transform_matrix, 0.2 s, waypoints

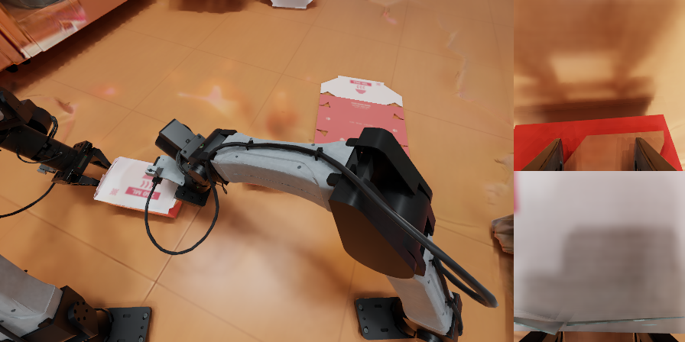R 280 158 35, 9 44 -89, 97 -22 -1, 43. L 322 370 48, -5 -49 -87, 98 -20 6, 44. Camera 48 1 545, 50 -3 -87, -3 -100 1
right matrix: 0.203 0.975 0.092 0.280 0.869 -0.222 0.442 0.158 0.451 -0.010 -0.892 0.035; gripper: 0.043
left matrix: 0.207 0.977 -0.046 0.322 0.848 -0.202 -0.490 0.370 -0.488 0.062 -0.871 0.048; gripper: 0.044

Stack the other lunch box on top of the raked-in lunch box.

right matrix: 0.180 0.979 0.093 0.280 0.857 -0.203 0.473 0.161 0.482 -0.006 -0.876 0.076; gripper: 0.044
left matrix: 0.209 0.977 -0.051 0.321 0.841 -0.207 -0.501 0.367 -0.500 0.062 -0.864 0.082
